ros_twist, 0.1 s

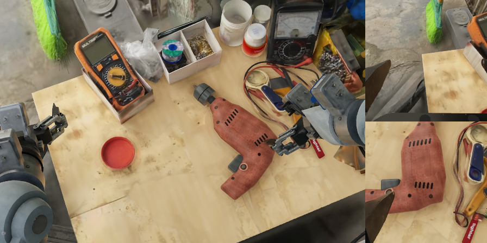R 341 -237 132, 41 20 -89, 42 -91 -1, 101. L 540 220 202, 80 -10 -59, -14 -99 -3, 101. Camera 124 73 1014, 32 -14 -94, -39 -92 0

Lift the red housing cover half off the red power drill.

right_twist: {linear: {x: 0.038, y: 0.069, z: -0.055}, angular: {x: -0.15, y: 0.35, z: 0.12}}
right_gripper: {position: 0.101}
left_twist: {linear: {x: 0.000, y: 0.000, z: 0.000}, angular: {x: 0.00, y: 0.00, z: 0.00}}
left_gripper: {position: 0.101}
